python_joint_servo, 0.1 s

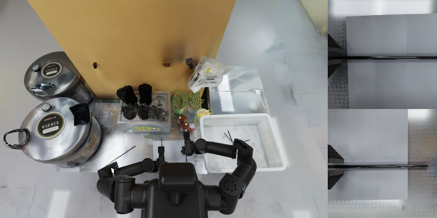R joints -58 -42 97 -107 -136 19 -69, 295 -109 29, 0 -1 -100, 7 -100 1, 11. L joints -19 42 -70 -123 116 14 88, 181 73 31, -1 0 -100, 7 -100 0, 11. Camera 13 38 1380, 44 2 -90, 2 -100 -2
right.servo_j([-1.012, -0.740, 1.694, -1.864, -2.370, 0.337, -1.197])
right.gripper.move(0.011)
left.servo_j([-0.327, 0.737, -1.227, -2.140, 2.024, 0.246, 1.528])
left.gripper.move(0.011)

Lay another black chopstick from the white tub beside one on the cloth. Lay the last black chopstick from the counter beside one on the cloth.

right.servo_j([-1.065, -0.822, 1.648, -2.005, -2.432, 0.343, -1.256])
left.servo_j([-0.359, 0.855, -1.177, -2.220, 2.105, 0.298, 1.518])
